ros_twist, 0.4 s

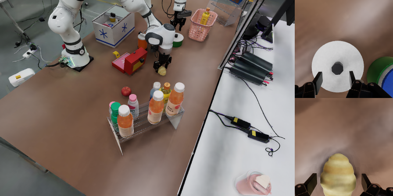R 580 -287 17, -1 0 -100, 47 88 -1, 84. L 527 114 120, 12 -8 -99, -59 -81 0, 55. Camera 867 -1152 877, -24 54 -81, 88 47 5

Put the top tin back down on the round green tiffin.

right_twist: {linear: {x: -0.001, y: 0.001, z: 0.046}, angular: {x: 0.00, y: 0.00, z: 0.00}}
right_gripper: {position: 0.084}
left_twist: {linear: {x: 0.005, y: -0.005, z: -0.043}, angular: {x: 0.00, y: 0.00, z: 0.00}}
left_gripper: {position: 0.054}
